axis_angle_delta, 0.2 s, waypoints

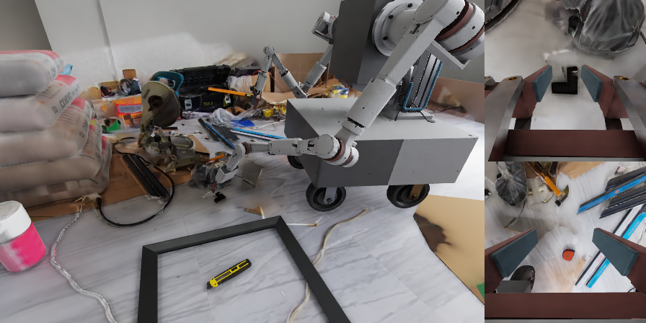R 392 -403 321, 26 1 -97, 2 -100 0, 78. L 606 50 61, 32 -42 -85, -79 -62 1, 45. Camera 551 992 733, -6 -87 -49, -100 6 0

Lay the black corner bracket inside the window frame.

right position: 0.0 0.0 0.0; rotation: 0.11 -0.42 0.90 0.1
left position: -0.2 -1.0 0.2; rotation: -0.08 -0.46 -0.89 2.3; gripper: 4.6
